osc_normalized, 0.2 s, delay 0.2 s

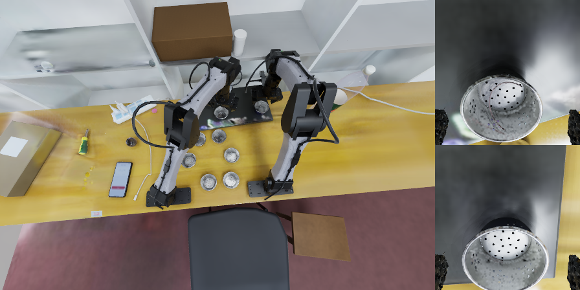R 419 -260 77, 2 0 -100, -4 -100 0, 93. L 400 -52 85, 5 -2 -100, -33 -94 1, 94. Camera 0 0 700, 32 -1 -95, -9 -100 -2

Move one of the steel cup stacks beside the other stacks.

[-0.152, 0.109, 0.000, 0.002, -0.002, 0.068, -1.00, -0.133, 0.102, 0.006, -0.013, -0.010, -0.001, -1.00]
